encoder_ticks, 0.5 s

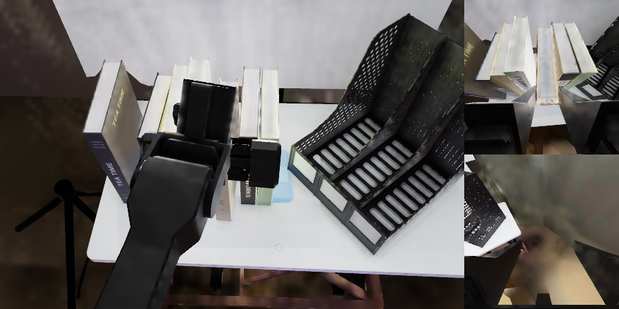R joints -1 71 74 -43 0 1, 358 -255 288, 76 -1 -65, -2 -100 -1, 86. L joints 20 81 75 -42 -6 -5, 359 397 240, 60 32 -73, 46 -89 -1, 27. Camera 106 180 736, 44 33 -84, 56 -83 -3
2036,2852,2888,1556,2046,2056,86,2274,2965,2898,1576,1983,1987,27

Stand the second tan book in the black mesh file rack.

2036,2852,2888,1556,2046,2056,86,2259,2883,2846,1548,1969,1972,0
